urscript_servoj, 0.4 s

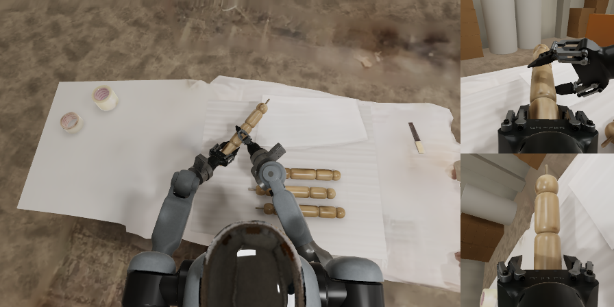R joints -61 91 5 94 74 -15 34, 594 40 146, 80 38 -46, -23 -50 -83, 73. L joints 72 -72 -21 -99 -6 25 26, 544 74 123, 73 -55 -42, -60 -80 0, 49. Camera -1 0 1277, 40 7 -91, 3 -100 -6
servoj([-1.0657, 1.5806, 0.0923, 1.6350, 1.2960, -0.2594, 0.5850]) # right
rq_move(72) # right
servoj([1.2571, -1.2596, -0.3678, -1.7330, -0.1028, 0.4442, 0.4569]) # left
rq_move(132) # left

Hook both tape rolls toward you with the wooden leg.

servoj([-1.1273, 1.5510, 0.0963, 1.7426, 1.3047, -0.2781, 0.6299]) # right
rq_move(69) # right
servoj([1.2532, -1.2565, -0.3690, -1.7366, -0.1020, 0.4399, 0.4581]) # left
rq_move(243) # left
